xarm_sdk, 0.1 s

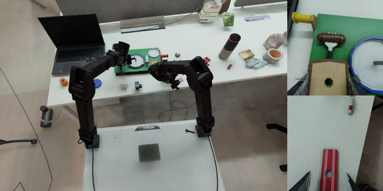R 336 -218 28, 26 -66 -70, -93 -36 0, 49. L 479 126 90, 61 6 -79, 8 -100 -1, 58. Camera -198 31 886, 46 -3 -89, -10 -100 -2
right.set_servo_cartesian([336.1, -218.2, 27.8, 179.9, -45.2, -68.6])
right.set_gripper_position(468)
left.set_servo_cartesian([479.1, 125.6, 89.7, -178.9, -38.0, 4.0])
left.set_gripper_position(554)

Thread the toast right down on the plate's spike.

right.set_servo_cartesian([335.8, -218.0, 27.5, 179.8, -45.1, -68.6])
right.set_gripper_position(469)
left.set_servo_cartesian([489.1, 107.4, 99.4, -180.3, -39.5, 4.5])
left.set_gripper_position(166)
